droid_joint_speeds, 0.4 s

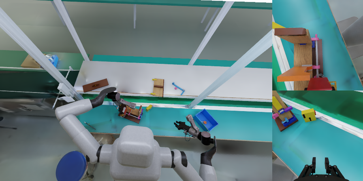R joints -57 41 50 -116 36 29 59, 278 -357 163, 54 56 -62, 60 -78 -18, 21. L joints -110 46 118 -106 -39 30 -61, 361 125 198, -9 -25 -96, -95 30 1, 56. Camera 12 8 1196, 49 1 -87, 6 -100 2

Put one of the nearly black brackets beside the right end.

[0.00, 0.00, 0.00, 0.00, 0.00, 0.00, 0.00, 0.70, 0.01, -0.14, 0.04, 0.19, -0.06, -0.09, 0.01, 0.79]
